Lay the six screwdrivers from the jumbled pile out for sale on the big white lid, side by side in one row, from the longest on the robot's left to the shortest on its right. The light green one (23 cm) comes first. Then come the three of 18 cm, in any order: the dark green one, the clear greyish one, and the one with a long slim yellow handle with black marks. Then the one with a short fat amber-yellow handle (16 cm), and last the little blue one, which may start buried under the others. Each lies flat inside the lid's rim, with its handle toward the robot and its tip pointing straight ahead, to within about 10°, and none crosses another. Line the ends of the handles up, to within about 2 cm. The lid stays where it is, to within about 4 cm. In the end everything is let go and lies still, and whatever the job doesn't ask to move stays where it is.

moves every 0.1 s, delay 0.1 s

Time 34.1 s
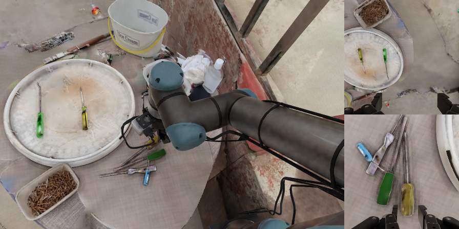C559 R511682333500600500436500577036 L395591301488588546403500474087

R500520500
R500520500
R500518500
R500516499
R500512499
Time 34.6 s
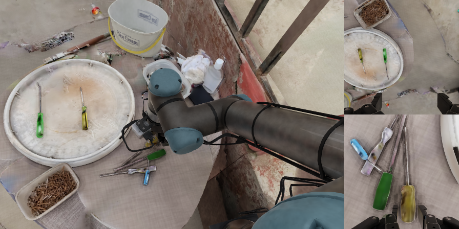C559 R511688333500600500436500577036 L395591301488588546403500474087

R500509499
R500506500500500500464
R500504500500500500464
R500503500500500500464
hold
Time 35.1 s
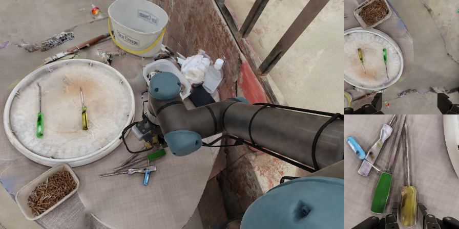C559 R511690333500600500436500577023 L395591301488588546403500474087

R500501500500500500477
R500501499500500500478
R500501499500500500478
R500501499500500500478
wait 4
R500496499
R500491499
R500478499
